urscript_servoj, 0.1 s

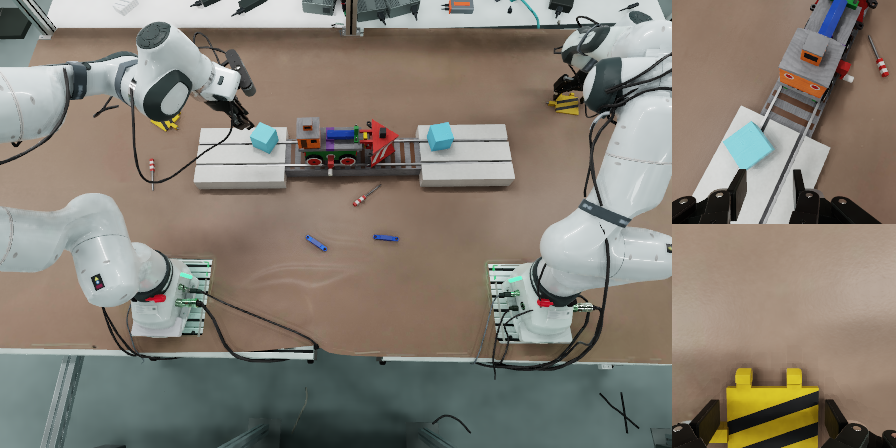R joints -6 48 -16 -92 22 140 -25, 659 -757 11, 5 3 -100, -15 -99 -3, 87. L joints -64 -26 37 -151 9 144 28, 397 280 264, 14 -28 -95, -90 -44 -1, 41. Camera -248 14 1157, 36 2 -93, 1 -100 -2
servoj([-0.1032, 0.8315, -0.2811, -1.6069, 0.3809, 2.4372, -0.4296]) # right
rq_move(1) # right
servoj([-1.1137, -0.4611, 0.6508, -2.6359, 0.1654, 2.5098, 0.4865]) # left
rq_move(135) # left

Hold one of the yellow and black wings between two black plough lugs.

servoj([-0.1036, 0.8317, -0.2810, -1.6090, 0.3815, 2.4384, -0.4310]) # right
rq_move(117) # right
rq_move(136) # left
